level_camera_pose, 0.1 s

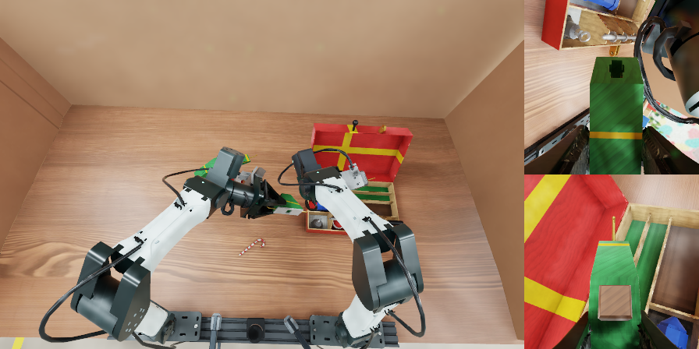R 254 735 334, 74 59 34, 27 20 -94, 27. L 39 668 242, 87 48 -9, 49 -83 28, 27. Camera 862, 0 89 45, 100 1 0
R563684333574559534527520406027 L510667310587548491549417528027

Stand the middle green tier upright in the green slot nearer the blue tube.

R577686333581556519498534406000 L518670311584551484549438561000
